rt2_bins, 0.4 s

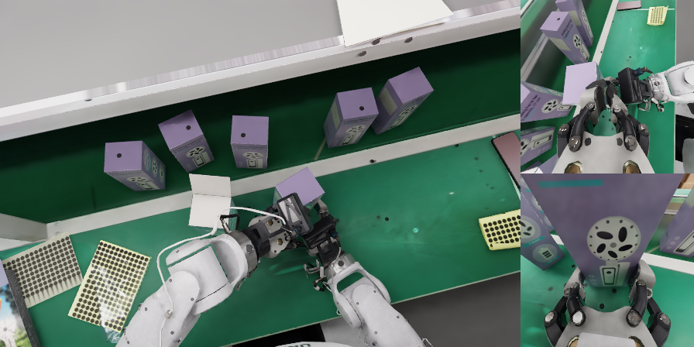R 345 -118 57, 94 31 -16, 32 -95 0, 80. L 310 -101 196, 28 -83 -48, -96 -25 -11, 0. Camera 234 3 921, 24 -6 -97, -22 -97 0

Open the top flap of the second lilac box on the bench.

0 128 127 128 128 128 128 127 133 130 146 128 128 128 255
